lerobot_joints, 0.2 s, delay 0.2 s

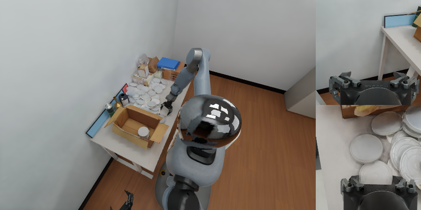R joints -98 -35 1 106 52 19 -11, 302 -420 13, 22 31 -92, 94 -32 12, 80. L joints 108 -80 -72 -136 -13 35 44, 306 318 113, 78 -23 -57, -28 -96 1, 103. Camera 78 240 1071, 24 -55 -80, -92 -40 0
{"right_j1.pos": -97.9, "right_j2.pos": -35.1, "right_j3.pos": 0.8, "right_j4.pos": 106.1, "right_j5.pos": 51.8, "right_j6.pos": 18.8, "right_j7.pos": -11.3, "right_grip.pos": 78, "left_j1.pos": 108.1, "left_j2.pos": -80.2, "left_j3.pos": -72.3, "left_j4.pos": -136.2, "left_j5.pos": -13.4, "left_j6.pos": 34.8, "left_j7.pos": 44.3, "left_grip.pos": 100}

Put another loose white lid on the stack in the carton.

{"right_j1.pos": -93.5, "right_j2.pos": -38.0, "right_j3.pos": -3.0, "right_j4.pos": 107.4, "right_j5.pos": 53.3, "right_j6.pos": 20.7, "right_j7.pos": -12.8, "right_grip.pos": 61, "left_j1.pos": 108.1, "left_j2.pos": -80.2, "left_j3.pos": -72.3, "left_j4.pos": -136.2, "left_j5.pos": -13.4, "left_j6.pos": 34.8, "left_j7.pos": 44.3, "left_grip.pos": 100}
